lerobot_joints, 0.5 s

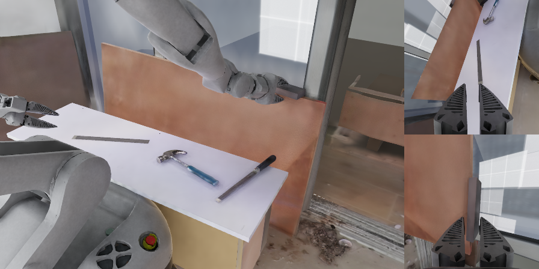R joints -15 -31 -62 -49 -19 -24 -13, 770 -373 251, 90 -19 -38, 38 -4 92, 47. L joints 84 61 26 -84 15 -12 20, 344 366 128, 78 -23 -59, -63 -31 -71, 38. Camera -325 -687 747, 73 43 -52, 51 -86 0
{"right_j1.pos": -15.2, "right_j2.pos": -31.3, "right_j3.pos": -61.9, "right_j4.pos": -49.1, "right_j5.pos": -19.5, "right_j6.pos": -23.9, "right_j7.pos": -12.8, "right_grip.pos": 39, "left_j1.pos": 84.3, "left_j2.pos": 60.9, "left_j3.pos": 25.9, "left_j4.pos": -83.9, "left_j5.pos": 14.5, "left_j6.pos": -12.5, "left_j7.pos": 20.4, "left_grip.pos": 32}

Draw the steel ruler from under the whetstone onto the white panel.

{"right_j1.pos": -26.0, "right_j2.pos": -46.2, "right_j3.pos": -58.5, "right_j4.pos": -83.4, "right_j5.pos": -19.6, "right_j6.pos": -41.6, "right_j7.pos": -9.5, "right_grip.pos": 44, "left_j1.pos": 92.6, "left_j2.pos": 67.3, "left_j3.pos": 21.2, "left_j4.pos": -92.4, "left_j5.pos": 10.5, "left_j6.pos": -9.1, "left_j7.pos": 21.1, "left_grip.pos": 33}
